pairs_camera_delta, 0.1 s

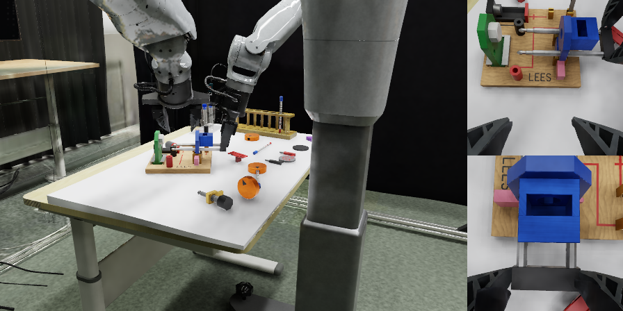R -25 -33 1096, -28 91 30, -3 -32 95, 54. L -130 -65 946, -1 66 75, 100 -2 3, 49. Camera 389, 0 -95 -32

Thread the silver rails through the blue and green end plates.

R: position x=-5 y=+0 z=+0 rotation rx=+0.0 ry=+0.1 rz=+0.0 grip=-41 | L: rotation rx=-0.1 ry=+0.0 rz=-0.1 grip=+1
